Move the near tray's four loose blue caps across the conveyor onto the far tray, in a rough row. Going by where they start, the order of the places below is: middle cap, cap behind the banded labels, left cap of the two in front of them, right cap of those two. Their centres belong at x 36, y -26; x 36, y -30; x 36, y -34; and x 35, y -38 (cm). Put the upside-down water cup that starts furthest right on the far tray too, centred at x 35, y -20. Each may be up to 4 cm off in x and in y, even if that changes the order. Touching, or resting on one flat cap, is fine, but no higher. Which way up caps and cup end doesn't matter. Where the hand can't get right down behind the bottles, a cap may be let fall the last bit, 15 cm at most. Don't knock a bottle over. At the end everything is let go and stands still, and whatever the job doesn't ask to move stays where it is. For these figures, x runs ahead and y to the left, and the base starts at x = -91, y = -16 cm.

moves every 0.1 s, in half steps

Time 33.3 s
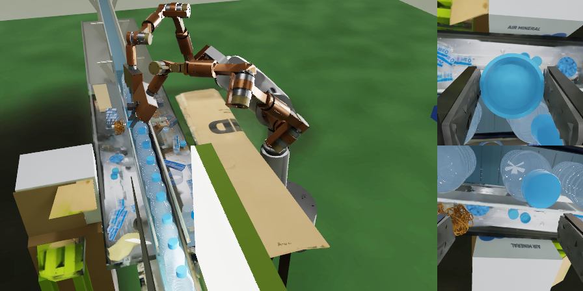C535 R410732664498599489541491409056e441654750 L407731613446584497473486595032e519658572

R614540572509512496500 L399606500508504484490
R606562565510510494500 L417620505509504482490
R596584562510508494500 L436636508507504481490
R587594558509508496500 L450642510507504481490
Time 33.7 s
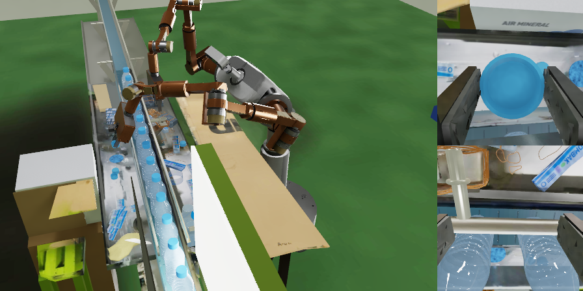C535 R432748678503600496534496406056e453647756 L390756614457590503474484595032e497676574

R577606555510508494500 L469644513507504481490
R569612553508508493500 L480644517509502482490
R559618548505508494500 L488632514508500484490
R551620541505506494500e489518463 L494622512507500486490
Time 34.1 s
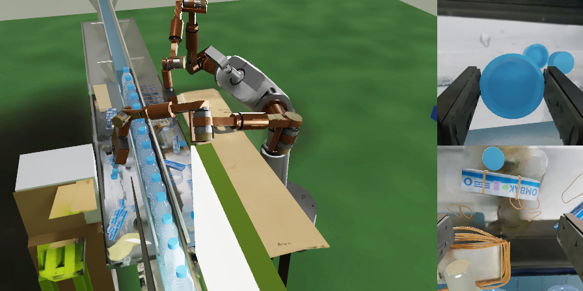C535 R446771688507600500528498404056e458647753 L386784616468594509473482595032e484693575

R535604533504506496500e477524461 L496602512505500489490
R524588523503504495500 L500590509504500493490
R515560514 L501570507
R507538508501502498500 L503556504
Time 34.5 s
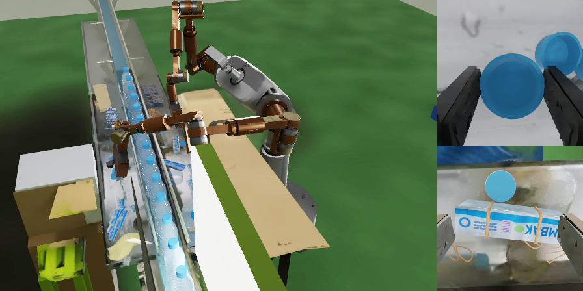C535 R451788692510599502526499403056e454651746 L386801618472595512472480594032e478703576

R503516504 L501536503
R502504501e470504505 L499522502
Re464504509 L500510500501500498514
L500502500501500498509
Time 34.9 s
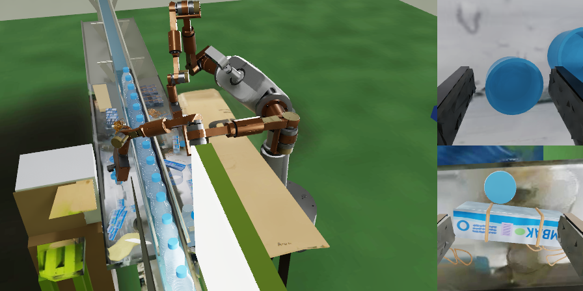C535 R451788692510600501525499403056e451652747 L386805618473596511472481594041e477706576

hold
hold
hold
hold
R500510504501502498500 L500488500
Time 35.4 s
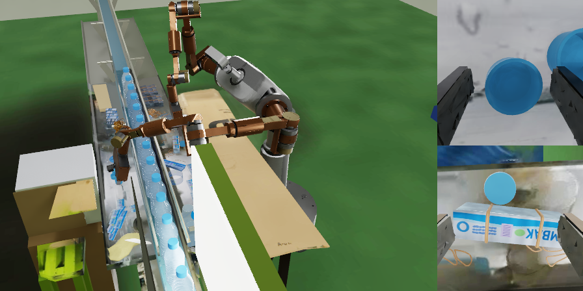C535 R451789692510599502525499403056e450653746 L386805618473596512472481594041e478705576

R502520510502504496500 L500474500
R503542513505510489500 L504444493
R503558513510514485500 L508416488499500502500
R506558510507508490500 L514388476497502505500
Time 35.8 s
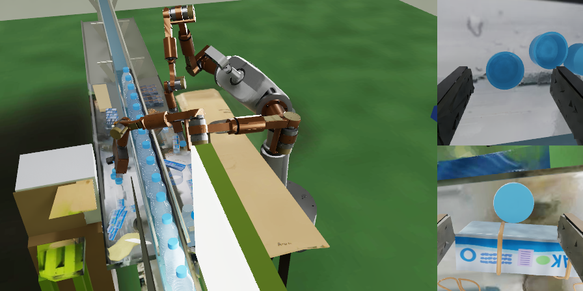C535 R452797695517598505520502402056e444657742 L387794618473596511473481594041e480700576

R509552505e469532473 L523374464496504504500
R508542502e474526480 L530368455496504504506
R508534502 L535370453495504506506
R505522503 L543374450495502506509
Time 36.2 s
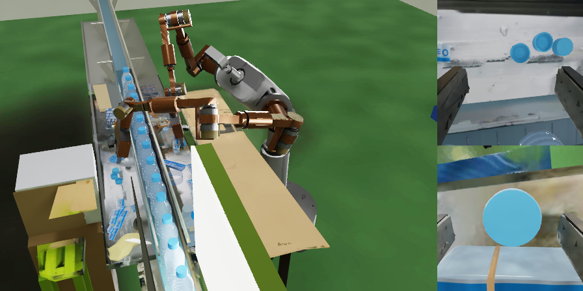C535 R453806695518598505518502402056e440663737 L394765609470595509476484596049e493684568

R502514501 L550376449493504505507
R500506500500500500479 L559382445493504505509
R500502500500500500479e479506505 L567386447493504505507
R500500500500500500481e476506508 L582400445489506504509
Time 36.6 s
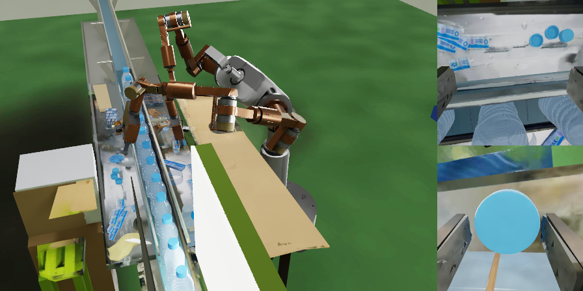C535 R453807695518598505518502402034e438664737 L408741598467594504481489597063e509672561

R502500501500500500486 L593410444487506503507
R500498500500500500492 L608438442489506499500
R500498500500500500493 L621462442488508496500e599484442
R501490498500500500493 L625498444486510493500
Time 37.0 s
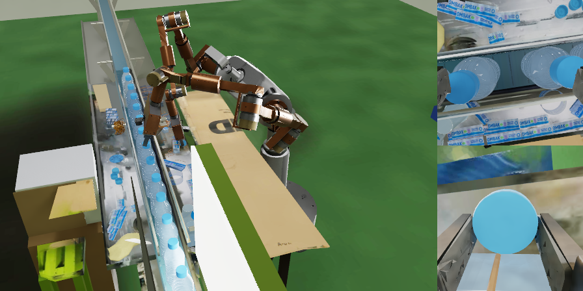C535 R453807696518598506518502402031e437664738 L431730586469595497487499599067e529665551

R500480500e481494520 L625522449486510493500
R500458500e482482536 L617552450488510492500
R501440498 L608570451489512490500
R501444498 L590590451492512489500e550548438
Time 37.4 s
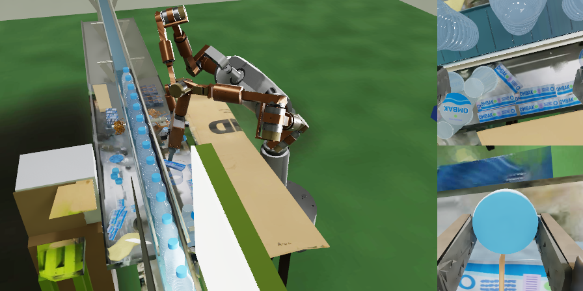C535 R453799696518598506518503402031e435661743 L455742575475596491495509600067e545669539

R500454500 L578604452494512490500e539558437
R500476500 L562614453496510491500
R498494499 L549616456496510491500
L536600464496512494500
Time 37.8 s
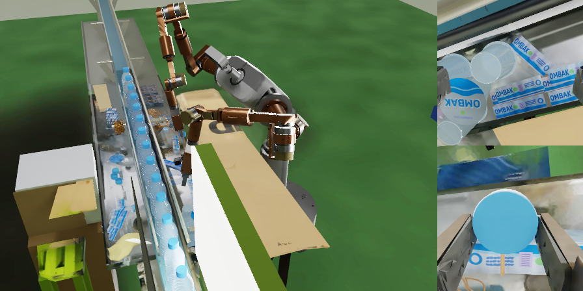C535 R453794696518598506518502402031e436658747 L467765566480597488504513599067e551679529

L524582470497510496500
L513556480496506498500
Re483504507 L508536488496504498500
Re484504505 L503516495e496518489
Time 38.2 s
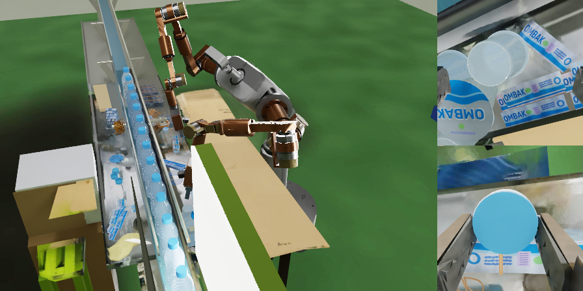C535 R453794695518598505518502402031e434658747 L470776562481597487509515598067e552684526

L501504498e498514490
hold
hold
hold
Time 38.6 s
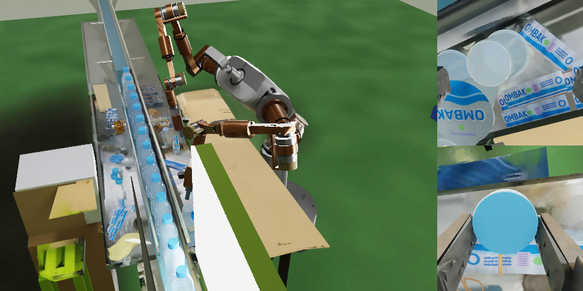C535 R453794695518598505518502402031e434658747 L470776562481597487509515598067e552685525

R497486496 L506510496501502503500
R495474493498498499490 L513518493502506505500
R487446482496496500490 L502536483503506504500
R480422474495494502490 L489552474501506503500
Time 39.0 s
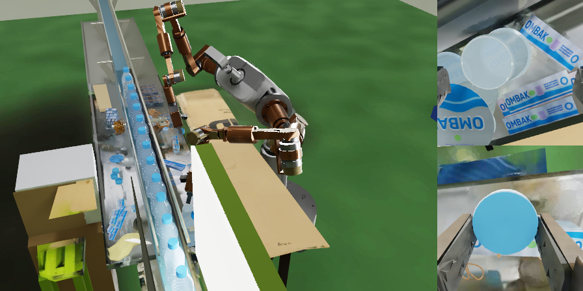C535 R451786694518598505520501402031e433656751 L471781560478597489513514598067e554689523

R467396463493492505490 L491558478
R458380459490492506490e521468547 L496554482
R450374457488492505490e526470542 L498542486
R444376456490492506490 L499534488
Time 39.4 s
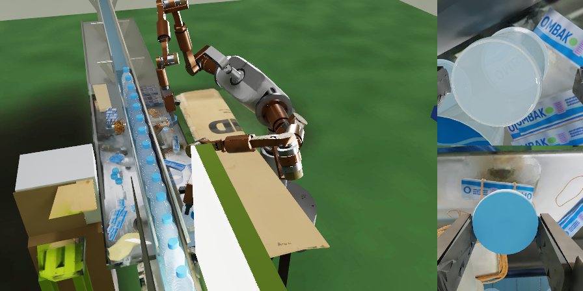C535 R443761685514599500527496404031e435651760 L470791556477597489514514598067e553692521

R431384454489492508490 L498522495
R425390453489492508490 L499514497
R412402453489492508490e503502495 L499506497500500500487e499512493
R404412451489492508490e503506481 L501502498500500500487e501512494
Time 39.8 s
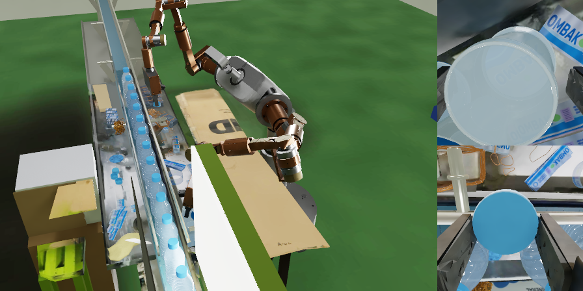C535 R425738675508599492534489407031e434651762 L469794555477597489514514598058e552694520

R394430448491494509490 L500502500500500500485
R385446444489492508490 L500500500500500500489
R380480441492492507490 L500500500500498500493
R377508437492492507490e465560428 L500500500500500500493
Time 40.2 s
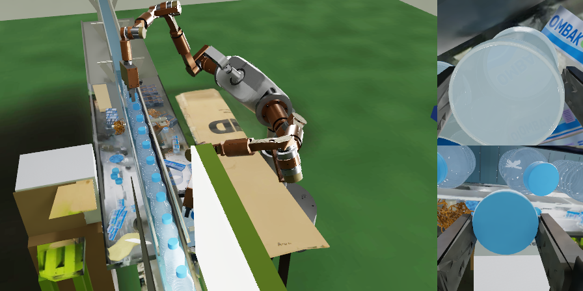C535 R400728662503599485541485410031e427659753 L469794555477597489513514598052e552694520

R385548439495490504490e465570424 L498490508500500500493
R398574441498490504490 L497480514500500500504
R414600449501490503490 L495458531
R425616457502490501490 L493440546
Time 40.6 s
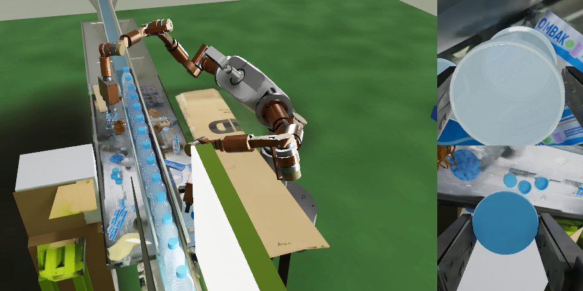C535 R380744651501599483549485414031e418677738 L469788559478597489513514598051e551692521

R444628469506492496490 L489444544501500503500
R457638478509494496490 L491454536502500505500
R476642490510494494490e484590452 L496476521
R489642499510494494490e490582457 L499492506
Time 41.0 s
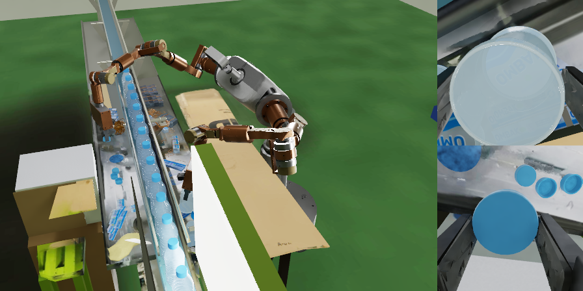C535 R372769647504599488552488416031e412695728 L468781565476597490513513598051e550688523

R498630504510496494490
R504618506510498494490
R504598506507498495490 Le496510495
R504586505506498496490 Le496510494
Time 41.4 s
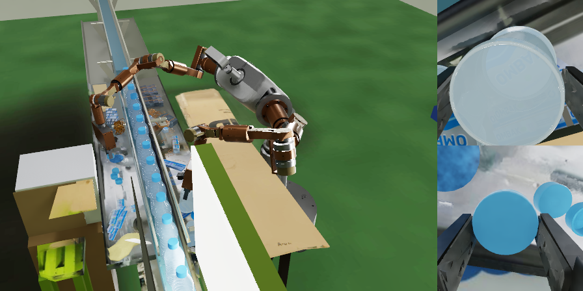C535 R373794648509599495554491417031e409709723 L468780565475596490513514598051e550689523

R503568504
R503554504
R500536504
R501522503
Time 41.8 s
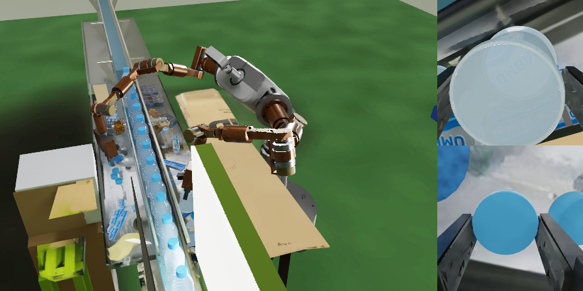C535 R373804648510599496555492417031e409715721 L468781565476596490513514598051e550689523

R499510502500500500514
R499502502500500500509
hold
hold
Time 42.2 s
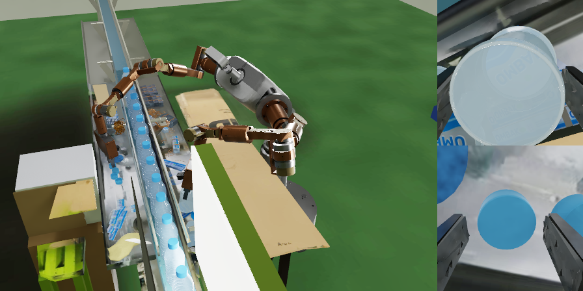C535 R373806648510599496555492417040e409715721 L467780565475596490513514598051e550689523

hold
hold
R498490499 L501488503
R499476497 L501476507
R495448493498500504500 L502442519500498500500
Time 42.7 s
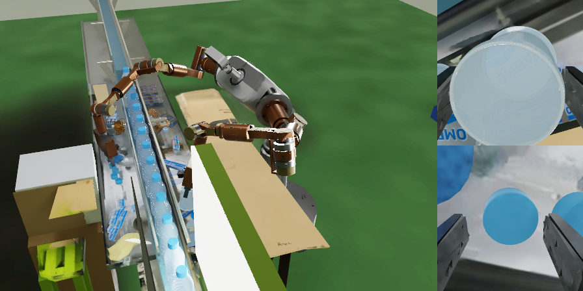C535 R373803648509600497555492417040e409714722 L468777567476597490512513598051e550688524

R492424489496500507500 L502416526500496500500
R488394487494500508500 L496386534501496503500
R486378488493498510500 L494368538502496505500
R485370499494498512510 L484360541500496509500
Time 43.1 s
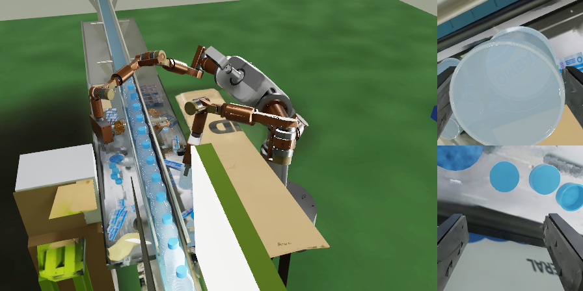C535 R370781646503600493556492417043e412703724 L468753573475596490509513599051e552680529

R487370512495500511510 L476360539500494509500
R491374531496500507515 L457366536499494511500
R492378546498500504512 L440372534501494512500
R494384564500502500514 L413390530501492512500e462440570
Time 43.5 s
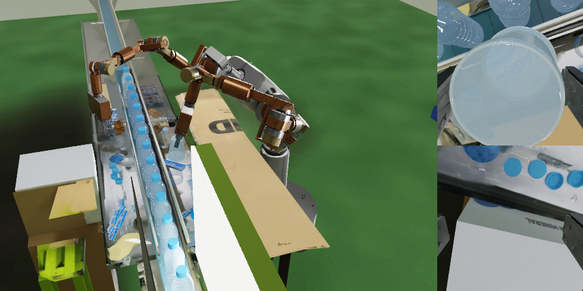C535 R369756653499600491556493418066e415688731 L457726580468594489502512599051e547669539

R499392576501502498511e521418556 L392408523500492513500e447444576
R504404585504500497514e522422558 L374436519500492513500
R505412590505502496511 L364458516499492511500
R506432581505502494500 L360496518498492508500
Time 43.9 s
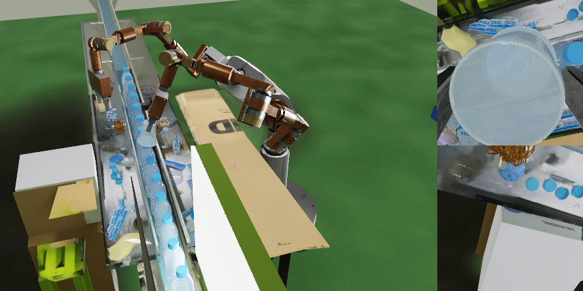C535 R370737670502600494555494417084e417673742 L430713584461591486495512599051e532662553

R506448568505502496500 L361522521501492507500
R506468546 L377560525502492501500
R503480529502500496500 L391586530500492496500e399528565
R500490513e504496502 L414610537500494491500e407534560
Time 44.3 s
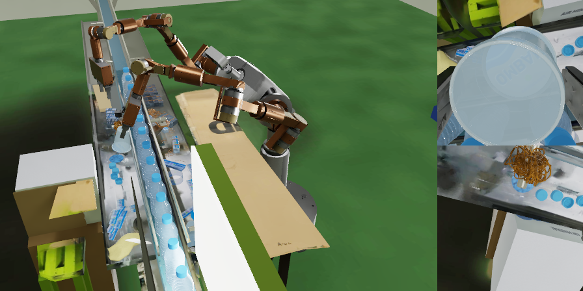C535 R370730680504600496555494416084e418667749 L405727589462591485489512599051e510667566

L431622539501494489500
L450632537502494487500
L460636538500494487500
L472636537501494485500
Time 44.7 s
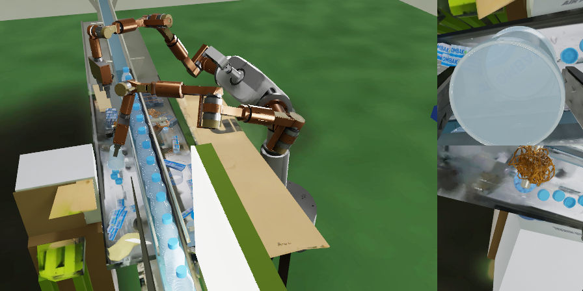C535 R370730681504600496554494416084e419667749 L395755597471594484485512598051e493679575

L477636537501494485500
L485626530500494487500
L491616527499496488500
L495600520500498491500
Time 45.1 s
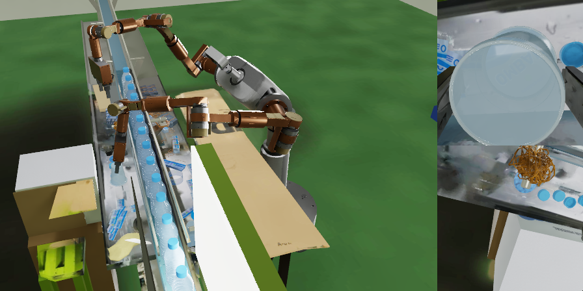C535 R370730681504600496554494416084e419667749 L392780603480597483483513598051e482692581

L496586516499498493500
L498568508
L499554506
L499536502
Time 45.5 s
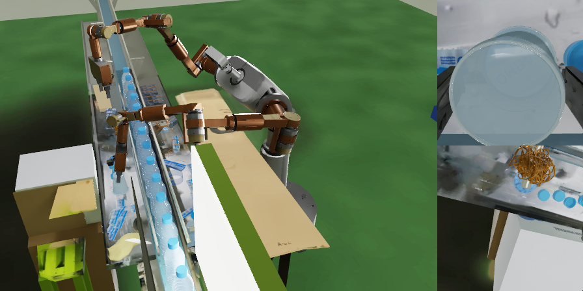C535 R370730681504600496554494416084e419667749 L391793605483597483482514597051e477699583

L500522500
L500510500501500498515
L500502500501500498515
L500500500500500500506
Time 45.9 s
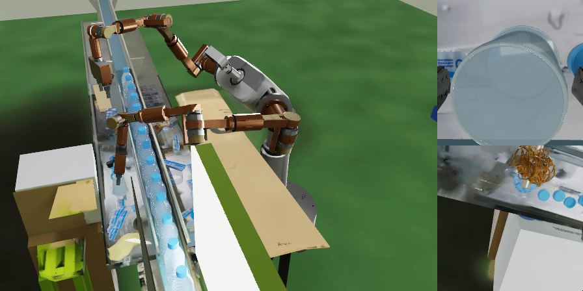C535 R370730681504600496554494416084e419667749 L391794605483597483482514597066e477700583

hold
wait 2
L501490498
L501478498
L496452494502496501500
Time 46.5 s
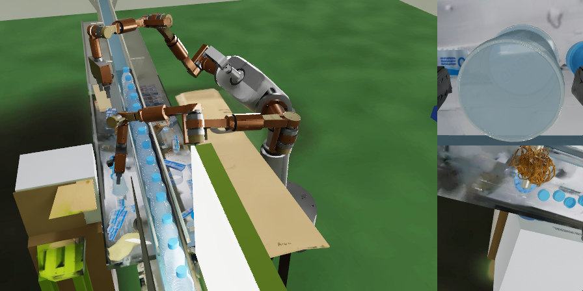C535 R370730681504600496554494416084e419667749 L391791605483597483482514597066e478698583

L492428489502494501500
L488406480503494504500
L489396474504492504500
L498406477503496504509
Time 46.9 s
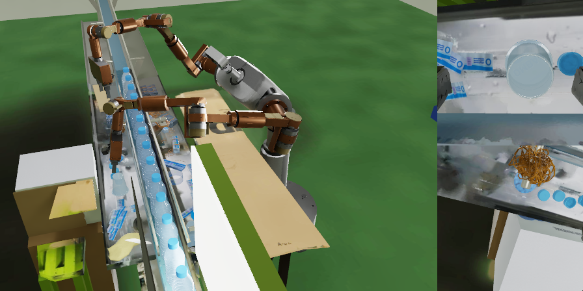C535 R370730681504600496554494416084e419667749 L389772601482597484477512597069e481692584

L509422482501500503509
L512448490499502502512
L509468496497502501510
L504486500
